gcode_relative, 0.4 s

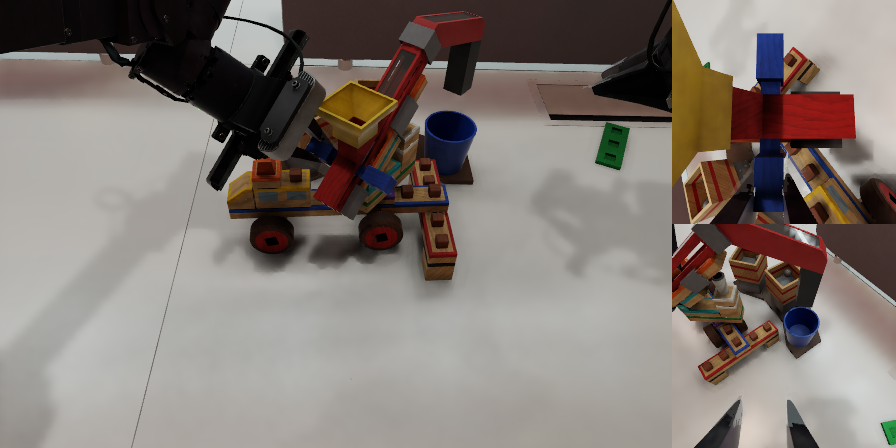R 391 -230 231, 45 64 -62, 81 -58 -2, 26. L 385 52 149, 4 -75 -66, -63 49 -60, 16. Camera -74 40 533, 68 -2 -74, 0 -100 2

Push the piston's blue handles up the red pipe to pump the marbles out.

T1 G91 G1 X0.0 Y0.0 Z0.0 A0.0 B0.0 C0.0 S26.9
T2 G91 G1 X6.3 Y-5.5 Z5.9 A0.1 B-0.1 C-0.1 S0.0
